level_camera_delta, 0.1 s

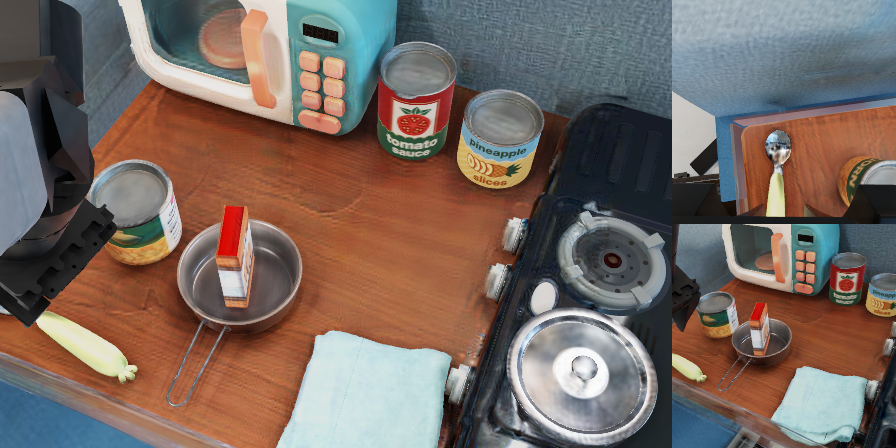R -204 517 311, -43 85 30, 53 -3 85, 35. Camera 579, 0 81 58, 100 0 0

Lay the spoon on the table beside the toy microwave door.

R500502499499500500499
